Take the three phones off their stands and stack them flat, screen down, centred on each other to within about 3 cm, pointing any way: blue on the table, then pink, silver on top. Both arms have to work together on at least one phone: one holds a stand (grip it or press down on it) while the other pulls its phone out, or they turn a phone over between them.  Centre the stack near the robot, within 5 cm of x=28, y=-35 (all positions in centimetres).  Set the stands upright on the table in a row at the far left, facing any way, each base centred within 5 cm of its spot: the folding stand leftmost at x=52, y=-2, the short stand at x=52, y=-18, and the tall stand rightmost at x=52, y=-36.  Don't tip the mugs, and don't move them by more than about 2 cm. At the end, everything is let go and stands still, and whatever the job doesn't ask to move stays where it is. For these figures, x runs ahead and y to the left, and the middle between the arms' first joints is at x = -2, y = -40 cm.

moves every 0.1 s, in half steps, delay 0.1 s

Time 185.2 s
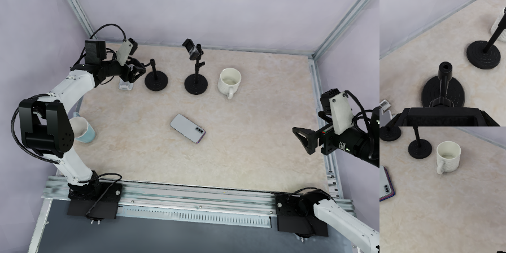C568 R583633308460562567586499552091 L449678390564556552566495425070

R496504496 L511510491506510496490
R496504496 L509510489504508496490
R498504496 L509512487502508496490
R498504498 L509512487500508496490
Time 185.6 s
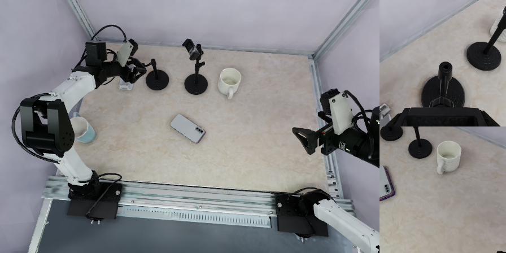C568 R583633308460562567585499552091 L450678391565554553565496424070

R498504498 L507510487500508498490
R498504498 L507510487500508498490
R498504498 L507510487500508498490
R498504498 L507510487500506496490
R498504498 L507510487500506496490
L507510487500506496490
R498504498 L507510487500506498490
R496504498 L507510487500506498490
R498504498 L507510487498506498490
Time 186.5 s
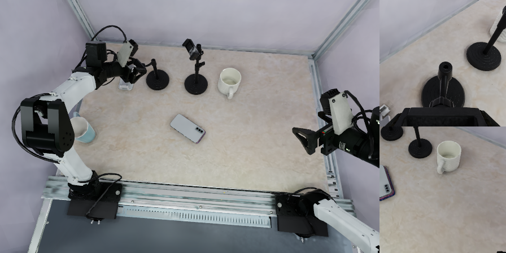C568 R583633308460562567585499552091 L450679391566553553564497424070

R500504498 L507510487498506498490
R498504498 L507510487498506498490
R496504498 L507510487498506498490
R496504498 L507510487498506498490
R498504498 L507510487498506498490
R498504498 L507510487498506498490
R498504498 L505510490
R498504498 L503508490
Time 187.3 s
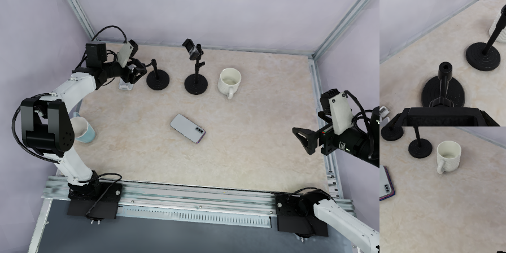C568 R583633308460562567585499552091 L450679391567552553564497423070

R498504498 L501510490
R498504498 L501510492
R496504498 L501510492
R498504498 L501510492
R498504498 L501508492
R498504498 L501510492
R496504498 L501510492
R496504498 L501502492496502500522
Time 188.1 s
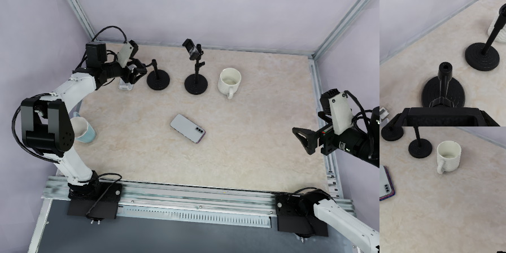C568 R583633308460562567585499552091 L450679390567552553563498422070

R498504498 L501494492496500500522
R498504498 L499494492496500500521
R498504498 L498492498
R498504498 L490484497
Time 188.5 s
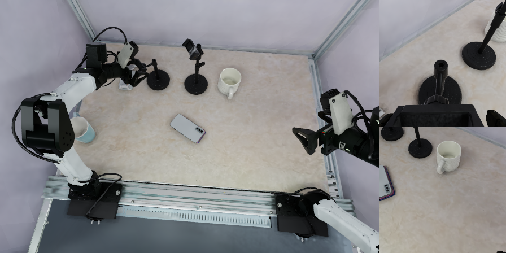C568 R583633308460562567585499552091 L451679389569552551562495421091

R498504498 L484476495
R498504498 L471462486
R498504498 L462446477
R500504500 L437416462504496502500
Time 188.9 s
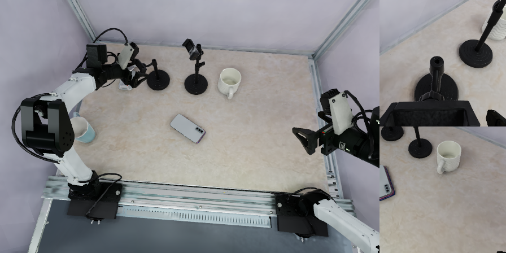C568 R583633308460562567585499552091 L451680387569554548561493421091

R498504498 L420390452508496501500
R498504498 L422388449508496501500
R496504498 L432400453506498502500
R498504498 L461432467
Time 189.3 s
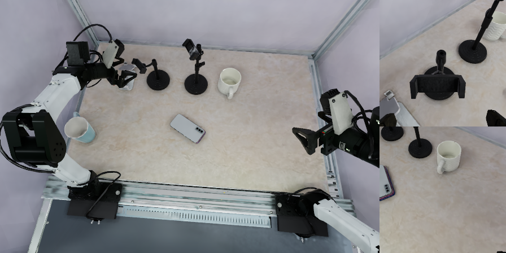C568 R583633308460562567585499552091 L440669381569553550562493422091

R498504498 L479452483
R498504498 L489462493506500504500
R500504500 L490460501508498503500
R498504498 L490458505510498503500
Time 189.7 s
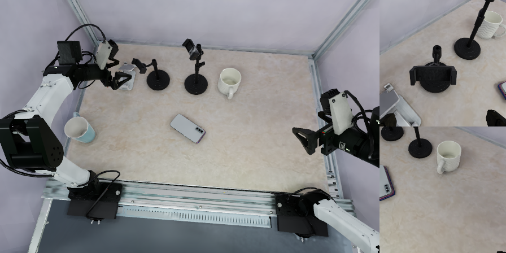C568 R583633308460562567585499552091 L438667378570554548561491421091

R498504498 L488456505510496503500
R496504498 L488456507510496503500
R498504498 L488456507510496503500
R498504498 L488456507512496503500
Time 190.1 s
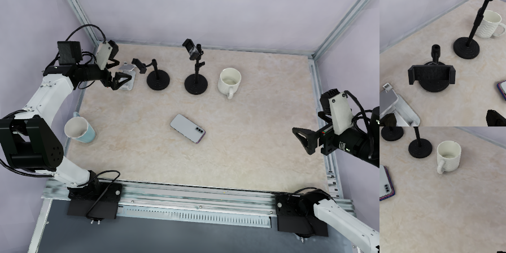C568 R583633308460562567585499552091 L438667377570554547561490421091

R498504498 L489456509512496503500
R498504498 L489454509512496503500
R498504498 L489454509512496505500
R498504498 L489454509512496505500
R498504498 L489454509512496505500
R498504498 L489454509512496503500
R498504498 L489454509512496503500
R496504498 L489458509512496503500
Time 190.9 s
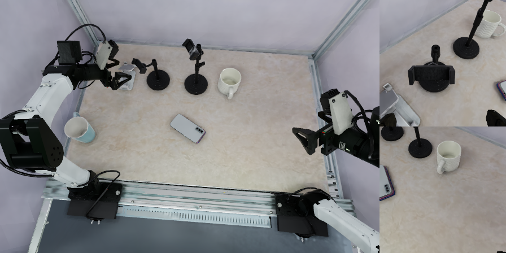C568 R583633308460562567585499552091 L438667377570554547561491421091

R498504498 L488466505510496503500
R498504498 L488468505508496503500
R498504498 L488468505508496503500
R496504498 L488468505508496503500
R496504498 L488466507508496503500
R498504498 L488466507508496503500
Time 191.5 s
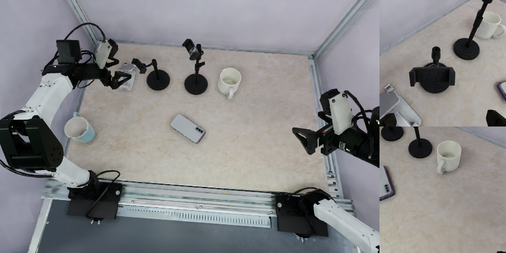C568 R583633308460562567585499552091 L438666377570554547560491421091

R498504498 L490470507508496503500
L490478503506496504500
R498504498 L492484503506496504500
R498504498 L492484503504496504500
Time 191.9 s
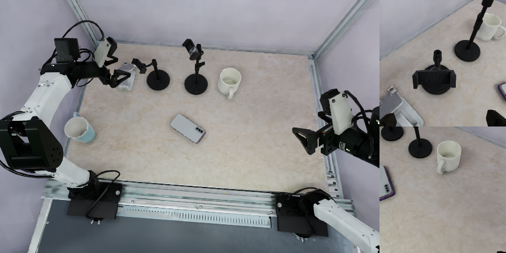C568 R583633308460562567585499552091 L438664378570553548561493421091

R498504498 L492484503504496502500
R498504498 L492486503504496502500
R500504500 L490484503504496502500
R498504500 L490484503504496502500
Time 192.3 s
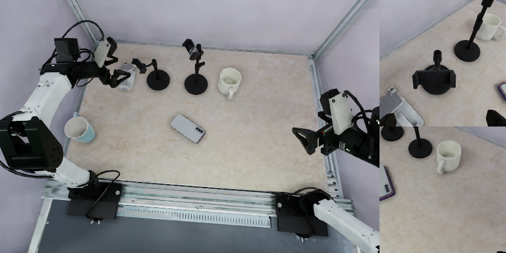C568 R583633308460562567585499552091 L438664378570553548561493421091

R498504498 L492484503504496502500
R496504498 L492484503504496504500
R498504498 L492484503504496502500
R498504498 L492486503504496502500
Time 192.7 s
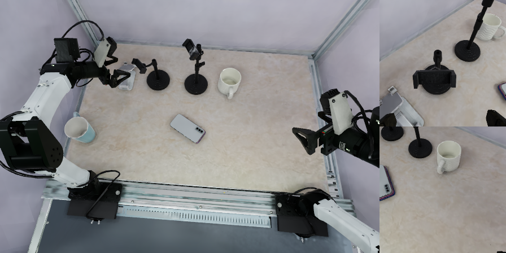C568 R583633308460562567585499552091 L437664378570553549561493421091

R498504498 L492484503504496504500
R498504498 L492484503504496502500
R496504498 L492484503504496502500
R498504498 L492484503504496504500
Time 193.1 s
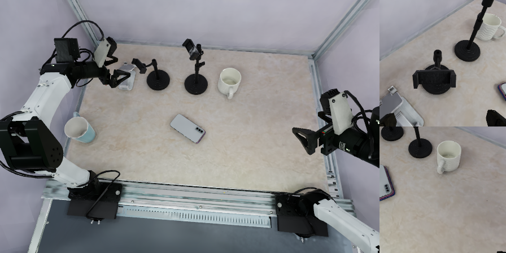C568 R583633308460562567585499552091 L437664378570553548561493421091

R498504498 L492484503506496504500
done
